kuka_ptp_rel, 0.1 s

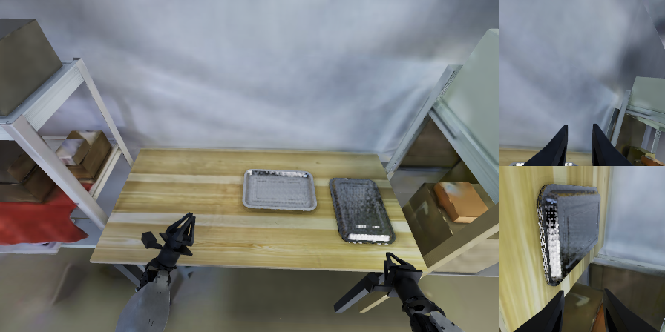R joints 30 -39 9 104 52 -18 -2, 440 -367 128, 92 -3 -39, 39 -1 92, 32. L joints -9 12 1 -78 55 -25 64, 521 233 235, 68 -49 55, -71 -64 30, 19. Torso joints -182. Base. Camera 157 61 880, 66 0 -75, 0 -100 0

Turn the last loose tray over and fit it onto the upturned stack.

END
